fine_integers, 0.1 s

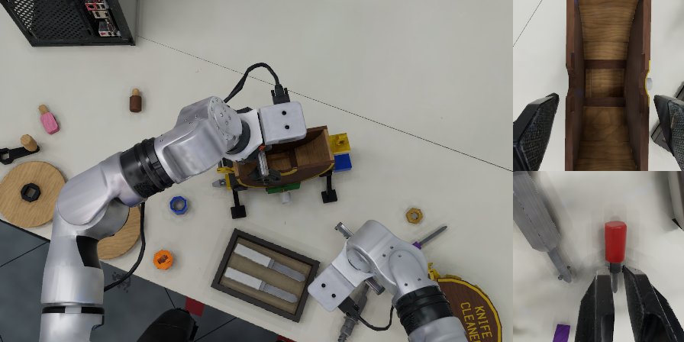R 289 -128 18, 0 1 -100, 40 92 1, 7. L 378 48 139, 26 -40 -88, -85 -53 -1, 72. Camera 105 -38 942, 28 11 -95, 37 -93 0
28912,-12797,1777,6467,30722,161,715,37799,4843,13881,24881,-13760,6394,7209

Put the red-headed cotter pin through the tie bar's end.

28913,-12392,3602,6700,30727,491,0,37011,5208,15100,24525,-13780,7014,6132
